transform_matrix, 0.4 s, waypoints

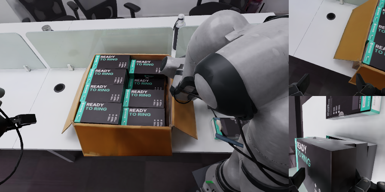R 384 -473 133, -26 -77 -58, 19 55 -81, 88. L 351 351 377, 47 -1 -88, -2 -100 0, 89. Camera 1 2 859, 54 -12 -83, -31 -95 -6
right matrix: -0.948 0.188 -0.257 0.384 0.318 0.554 -0.770 -0.473 -0.002 -0.811 -0.584 0.133; gripper: 0.088
left matrix: 0.884 -0.022 0.466 0.351 -0.022 -1.000 -0.007 0.351 0.466 -0.004 -0.885 0.377; gripper: 0.089

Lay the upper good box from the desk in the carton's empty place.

right matrix: -0.948 0.154 -0.280 0.384 0.320 0.457 -0.830 -0.469 0.000 -0.876 -0.482 0.193
